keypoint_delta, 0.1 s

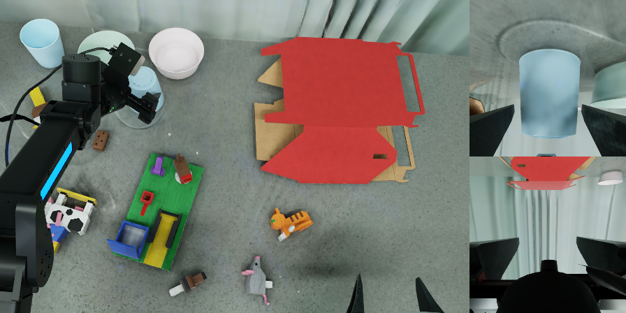R 271 619 82, 3 15 99, -100 1 3, 83. L -129 791 501, 47 60 65, -82 2 57, 81. Camera 853, 8 91 40, 100 -8 0

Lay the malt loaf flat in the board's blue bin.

L500497500495498504503499499
